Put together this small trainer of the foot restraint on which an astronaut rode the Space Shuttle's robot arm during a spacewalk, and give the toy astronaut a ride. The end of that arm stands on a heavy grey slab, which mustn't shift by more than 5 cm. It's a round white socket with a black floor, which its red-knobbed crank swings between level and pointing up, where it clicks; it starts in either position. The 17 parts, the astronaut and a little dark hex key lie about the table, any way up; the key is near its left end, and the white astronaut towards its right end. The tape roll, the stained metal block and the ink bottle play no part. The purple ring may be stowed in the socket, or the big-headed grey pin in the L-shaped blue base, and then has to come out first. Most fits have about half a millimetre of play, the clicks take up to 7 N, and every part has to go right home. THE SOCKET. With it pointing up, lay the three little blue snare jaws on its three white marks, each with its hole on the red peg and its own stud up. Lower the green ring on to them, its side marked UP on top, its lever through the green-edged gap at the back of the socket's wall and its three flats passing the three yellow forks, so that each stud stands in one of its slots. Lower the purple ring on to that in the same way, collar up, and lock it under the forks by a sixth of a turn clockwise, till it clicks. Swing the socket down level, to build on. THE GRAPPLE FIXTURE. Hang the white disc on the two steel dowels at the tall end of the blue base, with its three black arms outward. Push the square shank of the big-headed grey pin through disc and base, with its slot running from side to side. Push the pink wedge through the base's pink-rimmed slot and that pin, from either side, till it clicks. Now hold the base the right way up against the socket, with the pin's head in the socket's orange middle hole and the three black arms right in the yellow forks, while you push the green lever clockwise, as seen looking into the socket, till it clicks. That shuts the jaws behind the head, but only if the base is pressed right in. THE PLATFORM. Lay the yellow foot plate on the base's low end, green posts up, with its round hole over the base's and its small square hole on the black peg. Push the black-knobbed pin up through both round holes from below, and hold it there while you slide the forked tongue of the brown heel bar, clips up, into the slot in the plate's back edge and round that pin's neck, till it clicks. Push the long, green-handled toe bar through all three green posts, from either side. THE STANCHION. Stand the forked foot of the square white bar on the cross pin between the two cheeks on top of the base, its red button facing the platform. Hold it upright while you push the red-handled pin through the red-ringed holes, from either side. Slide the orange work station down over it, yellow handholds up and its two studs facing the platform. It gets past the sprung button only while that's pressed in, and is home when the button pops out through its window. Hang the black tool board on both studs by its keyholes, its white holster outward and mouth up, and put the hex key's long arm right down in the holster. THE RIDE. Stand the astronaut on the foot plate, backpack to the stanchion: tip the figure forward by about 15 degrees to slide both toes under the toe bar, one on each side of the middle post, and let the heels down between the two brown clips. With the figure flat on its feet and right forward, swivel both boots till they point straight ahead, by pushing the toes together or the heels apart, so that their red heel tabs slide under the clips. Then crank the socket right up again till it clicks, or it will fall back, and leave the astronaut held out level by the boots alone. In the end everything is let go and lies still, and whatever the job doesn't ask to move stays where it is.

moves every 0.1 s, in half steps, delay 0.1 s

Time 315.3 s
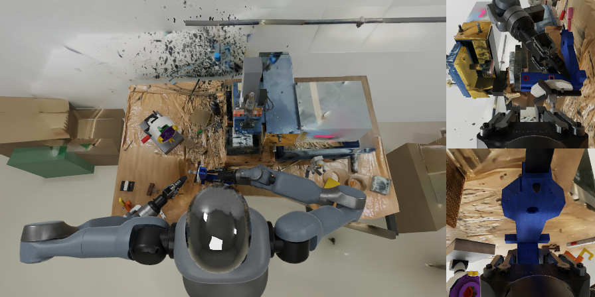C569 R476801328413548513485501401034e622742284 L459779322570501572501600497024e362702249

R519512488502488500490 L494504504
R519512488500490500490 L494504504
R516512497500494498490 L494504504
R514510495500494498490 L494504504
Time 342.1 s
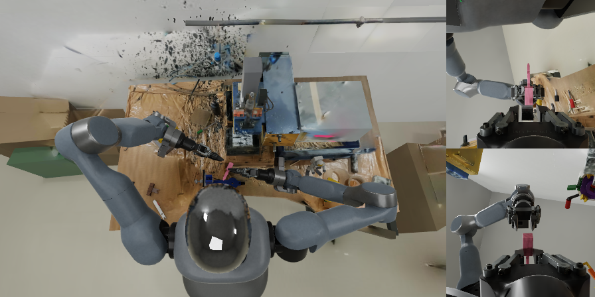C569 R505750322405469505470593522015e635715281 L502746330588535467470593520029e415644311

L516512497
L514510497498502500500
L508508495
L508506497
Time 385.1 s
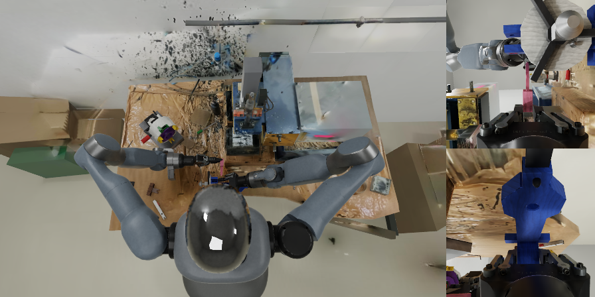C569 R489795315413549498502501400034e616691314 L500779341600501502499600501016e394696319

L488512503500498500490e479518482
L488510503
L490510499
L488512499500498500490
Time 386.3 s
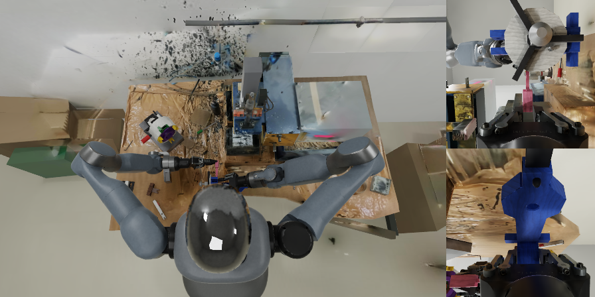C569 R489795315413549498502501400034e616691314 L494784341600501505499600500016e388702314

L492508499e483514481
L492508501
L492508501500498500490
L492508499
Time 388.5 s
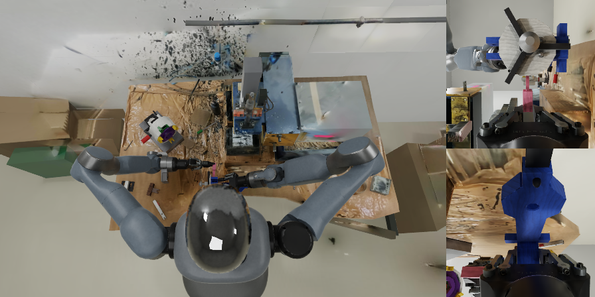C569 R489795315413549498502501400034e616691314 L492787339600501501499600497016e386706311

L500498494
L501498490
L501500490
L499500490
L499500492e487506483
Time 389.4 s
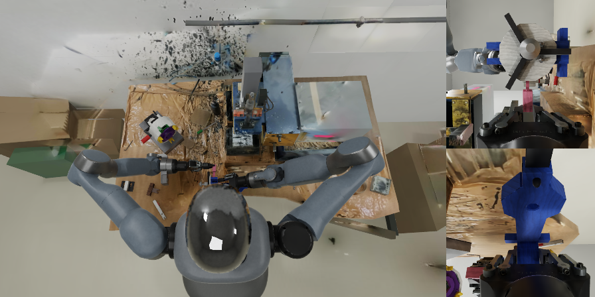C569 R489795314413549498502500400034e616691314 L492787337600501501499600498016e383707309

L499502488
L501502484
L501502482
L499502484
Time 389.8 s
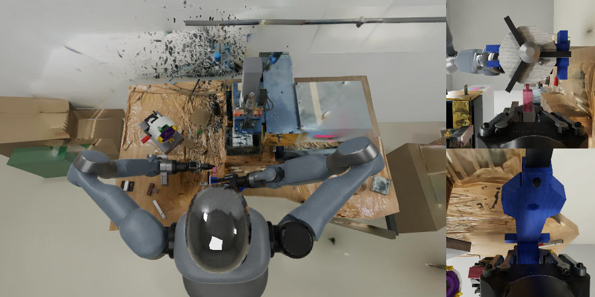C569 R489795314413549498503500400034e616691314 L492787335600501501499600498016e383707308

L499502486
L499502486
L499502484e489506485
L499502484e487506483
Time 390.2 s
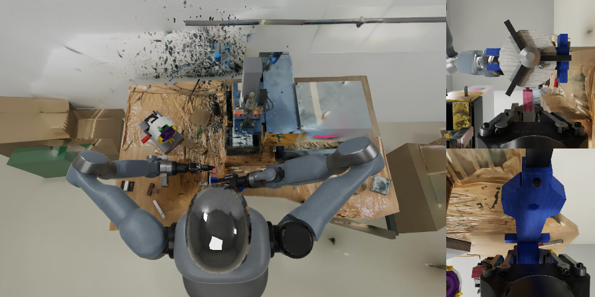C569 R489795314413549498503500400034e616691314 L492787334600501501499600498016e382707307

L501502486
L501502486
L501500490
L499500492
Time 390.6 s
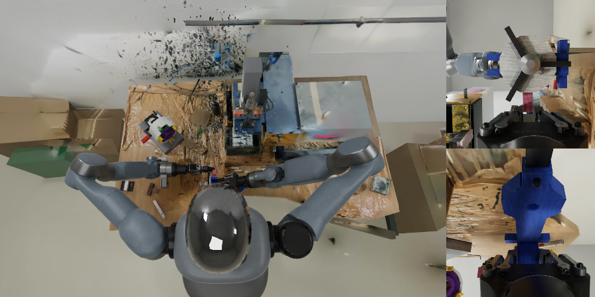C569 R489795315413549498502501400034e616691314 L492787333600501501499600498016e381707306

L500500494
L500500494
L500500494
L500500494
L500500496
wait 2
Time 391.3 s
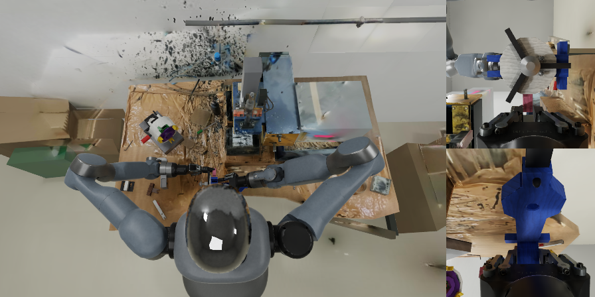C569 R489795314413549498502501400034e616691314 L492787332600501501499600497016e381707305

hold
L502500498498500500514
L502500498498500500508
L500500500500500500506
R498496496 L498502504
R498496496 L498502504
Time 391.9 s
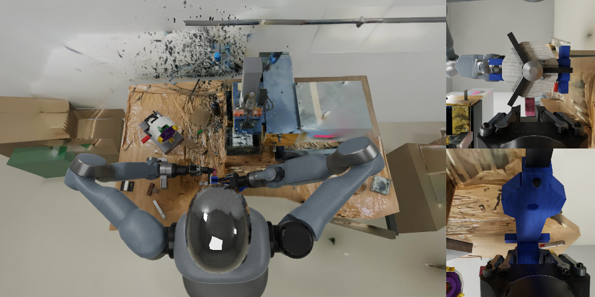C569 R489796315413549499502501400034e616691314 L492787331600501500499600497023e381707305

R498498496
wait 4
L500500504
L499500508
L499500510
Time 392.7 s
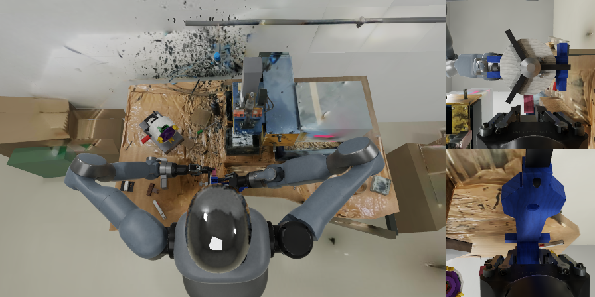C569 R489796315413549498502501400034e616691314 L492787332600501500499600497023e381707306

L499498510
L501498508
L499498510
L499498512
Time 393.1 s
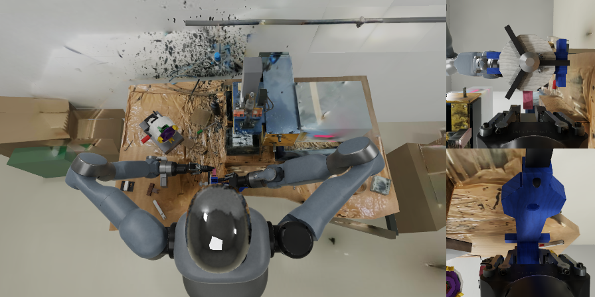C569 R489796315413549498502501400034e616691314 L491787334600502500498600497023e381707306

L499498512
L499498510
L499498508
L500498506e495504492
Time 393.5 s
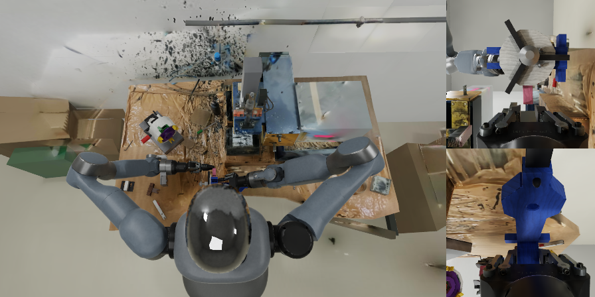C569 R489796315413549498502501400034e616691314 L491787336600502500498600497023e382708307

L502496502e495504492
hold
hold
hold
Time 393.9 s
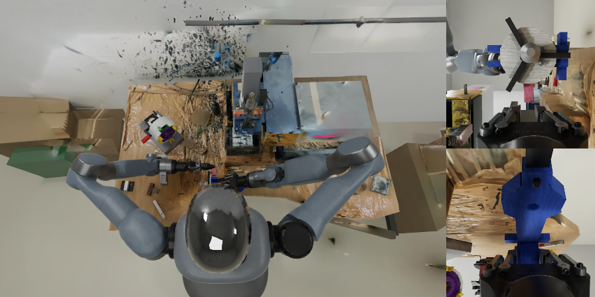C569 R489796315413549498502501400034e616691314 L491787336600501501499600497023e381708306

L502500500500500500476
L506500500500500500476
L506500500500500500486
L504498500
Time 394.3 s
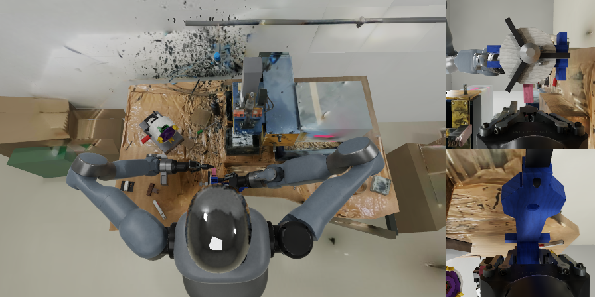C569 R489796315413549498502501400034e616691314 L491787336600501501499600497000e381708306

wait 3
L500500498
L500500494
L500500494
L501500492
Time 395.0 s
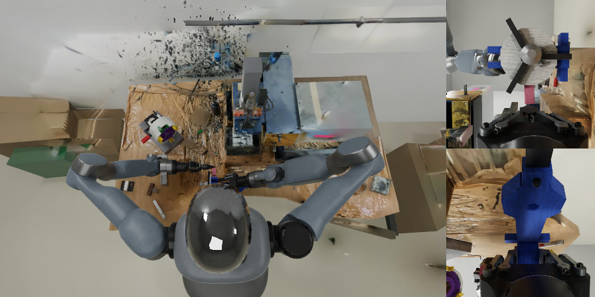C569 R489796315413549498502501400034e616691314 L492787336600501501499600497000e381708306

L499502490
L499502490
L499502488
L501502486
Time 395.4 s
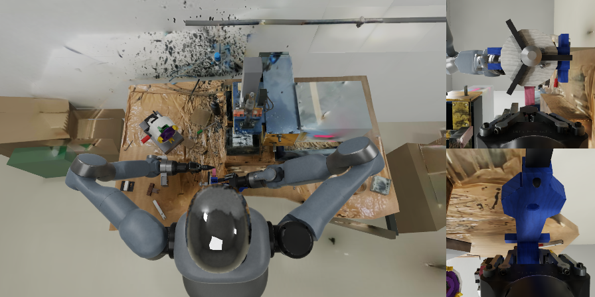C569 R489795314413549498503500400034e616691314 L492787335600501501499600497000e381708305

L501502486
L499502486
L499502486
L499502488
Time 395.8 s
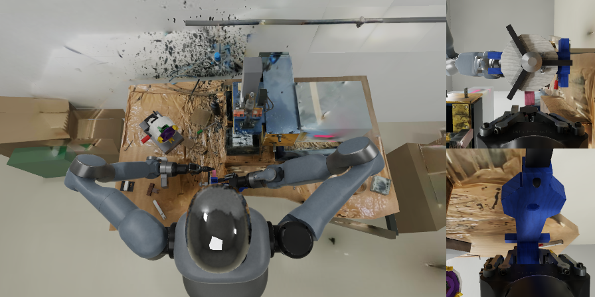C569 R489795314413549498502500400034e616691314 L492787333600501501499600497000e380708305

L501502486
L499502486
L499502490
L499502492
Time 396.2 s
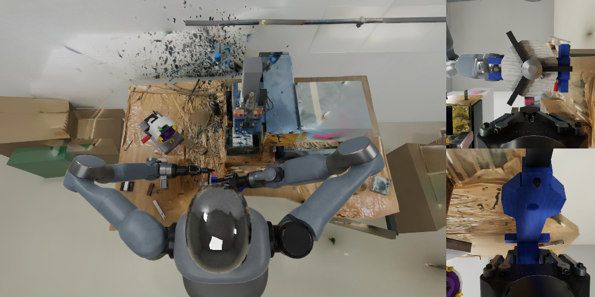C569 R489796314413549498502500400034e616691314 L492787331600501501499600497000e380708304

L501502490
L499502488
L499502488e493504488
L499502488e491504489
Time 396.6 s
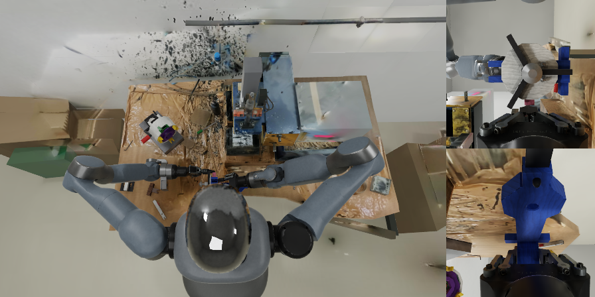C569 R489796315413549498502500400034e616691314 L492787330600501501499600497000e379708303

L501500490
L501500488
L501500486
L503500484
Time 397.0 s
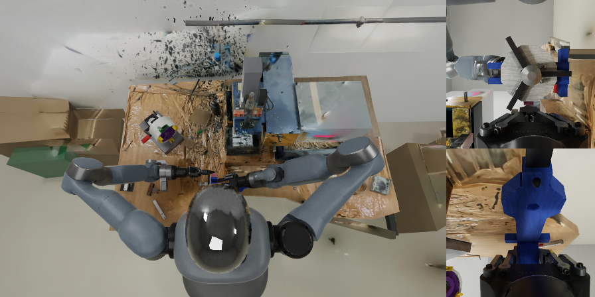C569 R489795314413549498502500400034e616691314 L492787329600501501499600497000e378708302

L503502482
L502502480
L502502478
R502500504 L502502476
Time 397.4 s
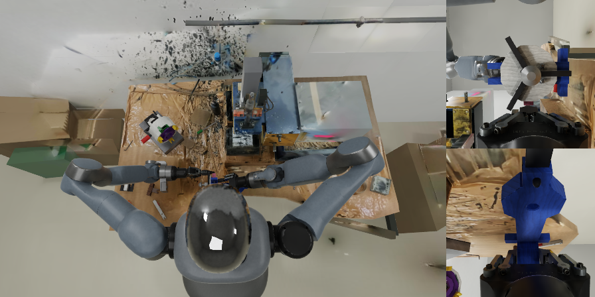C569 R489795314413549497503500400034e616691314 L491787329600501502499600498000e378708301

R502500506 L504502474
R503502508 L504502478
R501502512 L504502480
R501500512 L502502480
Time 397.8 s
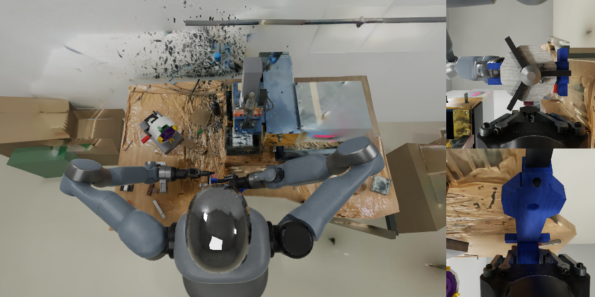C569 R489795313413549497504500400034e616691314 L491787328600502503499600498000e377708300

R501500512 L502502480
R501502512 L505502482
R501502512 L505502482
R501502512 L505502482
R503500512 L505502482
R503500512 L504502478
R501502512 L504502476
R501502512 L504502472
R501502514 L504502470
R503502514 L506502469
R503502516 L500500500500500500500
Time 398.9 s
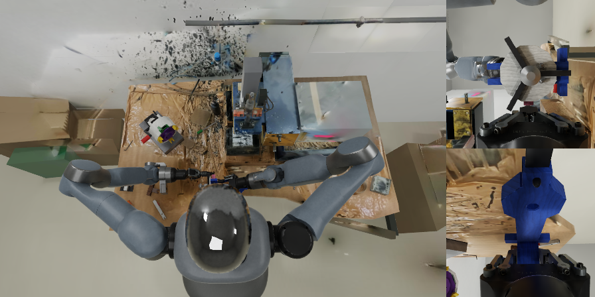C569 R489795312413549496504499400034e616691314 L491787327600502503498600498000e377708300

R503502516
R503502516
R503502512 L500500494
R503502512 L500500494
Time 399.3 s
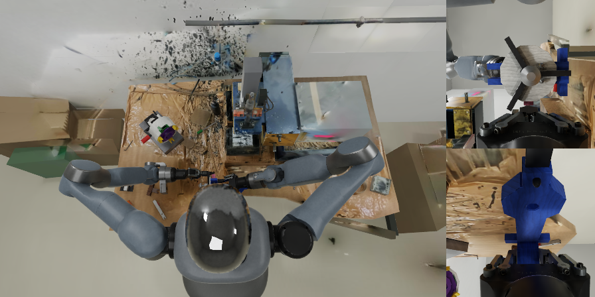C569 R489795313413549497504500400034e616691314 L491786328600502504498600499000e377708300

R503502512 L494500504
R503502512 L489502515
R503500510 L487502519
L481500514
R500500494 L473498508
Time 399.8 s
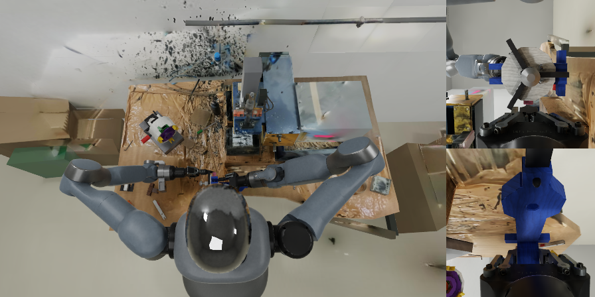C569 R489795315413549499502501400034e616691314 L489787330600501503499600498000e377708300

R498500494 L466500505
R498500494 L478502504
R508492495 L484502503
R518484495 L484500501e491504485
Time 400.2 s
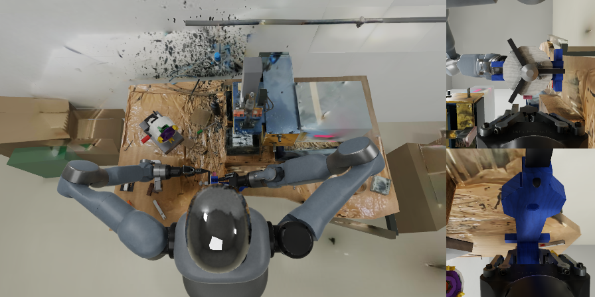C569 R489795315413549498502501400034e616690314 L485787331600501503499600498000e376707299

R522480502 L480500500e488504481
R522480500 L482502501
R522480500 L482500499
R518484501 L486500499
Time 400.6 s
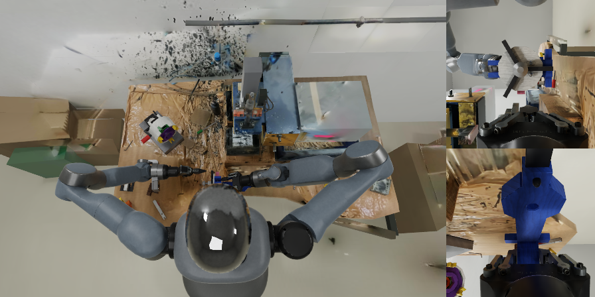C569 R494792315413549498502500400034e620687309 L481786331600502503499600498000e374707296

R516484503 L492502501
R520482500
R522480502
R522480502
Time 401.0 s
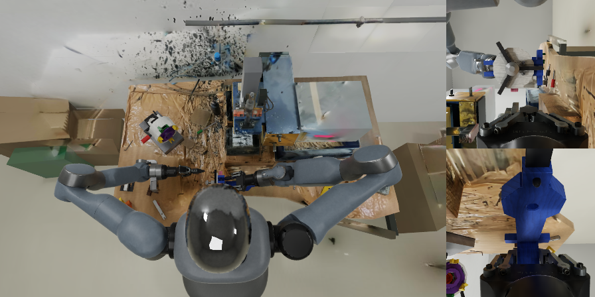C569 R497788315413549498502500400034e624684304 L480787331600502503498600498000e374707296

R522480502
R518486501 Le495506490
R518486501 Le495506488
R520482500
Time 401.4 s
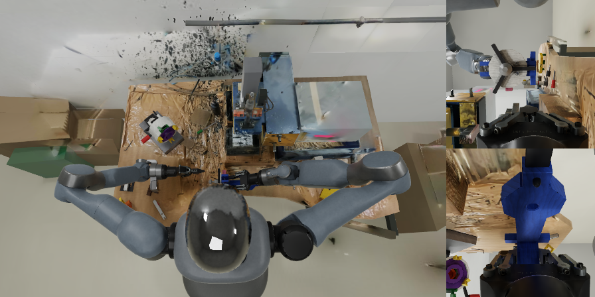C569 R502784315413549498503500400034e628682296 L480786331600501503499600498000e374708295

R522480502
R522480502
R522480502
R516484503
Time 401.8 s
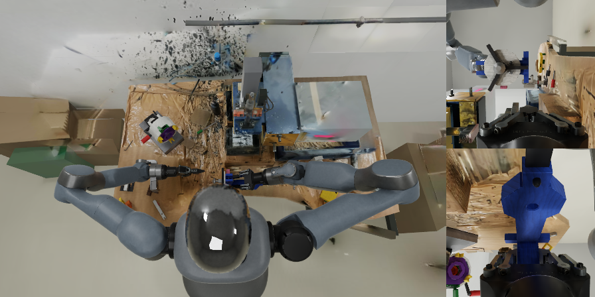C569 R506781315413549498503500400034e631680290 L480787331600502503499600498000e373708295

R516484503
R520482500
R520482502
R518482503
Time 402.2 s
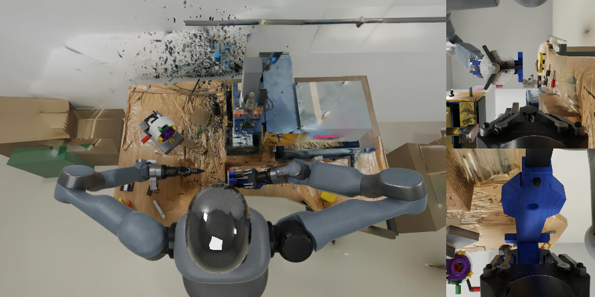C569 R510777315413549498503500400034e635680281 L480787331600502503498600498000e373708294

R516484503e517512455
R516486503e515516457
R512488503
R510488501
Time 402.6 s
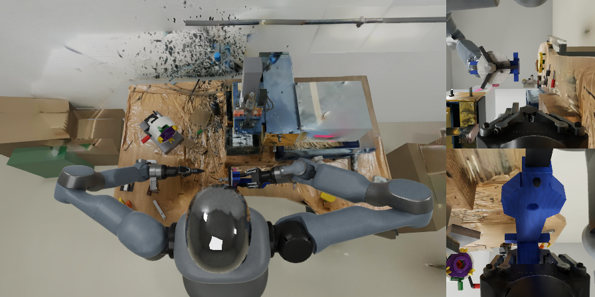C569 R513774315413549498502500400034e637682274 L480787331600502503498600498000e373708294

R510490501
R510490501 Le495504490
R510492501 Le495506490
R508492501
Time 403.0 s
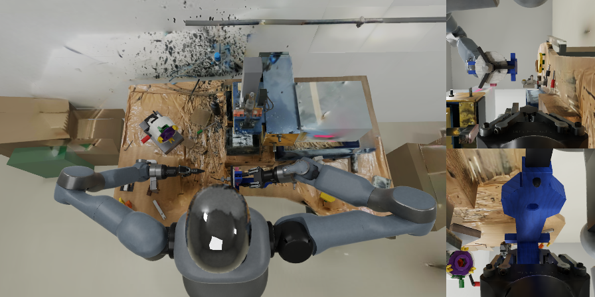C569 R516773315413549498502500400034e639684268 L480787331600502503498600498000e373708294

R506492502
R506492502
R506492502
R506494502
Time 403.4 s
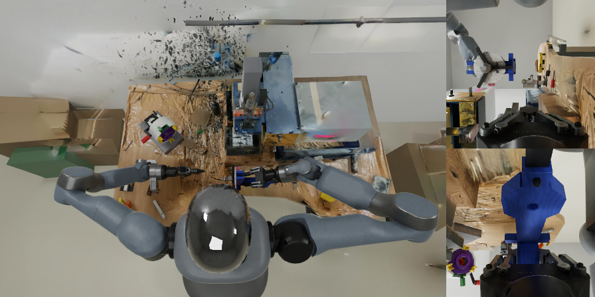C569 R517771315413549498502500400034e640686265 L480787331600502503498600498000e373709293

R506494502
R508494501
R508492501
R506492504
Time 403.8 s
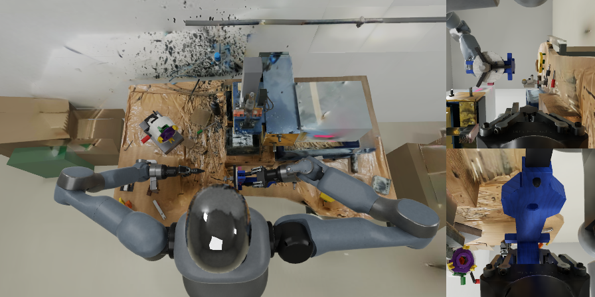C569 R518770315413549498503500400034e641691260 L480787331600502503498600498000e373709293

R506492504
R506494502
R504496502
Re501516488
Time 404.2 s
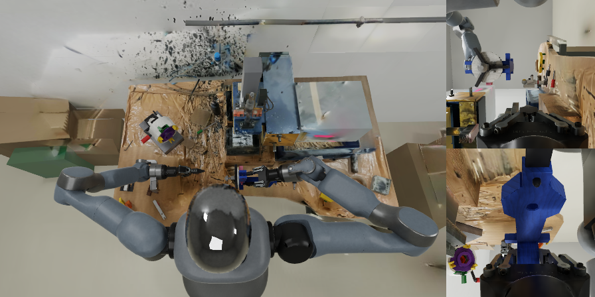C569 R520769315413549498503500400034e641695255 L480787331600502503498600498000e373709293

hold
hold
hold
hold
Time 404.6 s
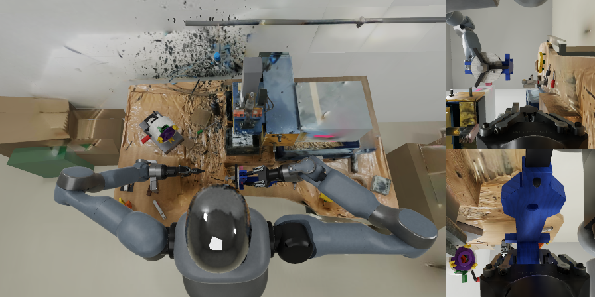C569 R520769315413549498502501400034e641697254 L480787331600502503498600498000e373709293

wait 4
R502502504500504498490e499512490
R503512512500510496490e500540470
R497520516500516496490e494576454
R482518527500522498490e484610449
R462512531500524500490e471636456
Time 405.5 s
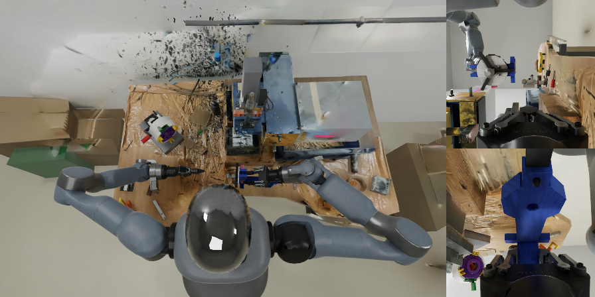C569 R520773318415553506493500400034e640708248 L480787331600502503498600498000e373709293

R438500531502520504490e456650475
R420484530504514506490e444648500
R414474525504508506490e440632523
R423468518504504506490e446602530
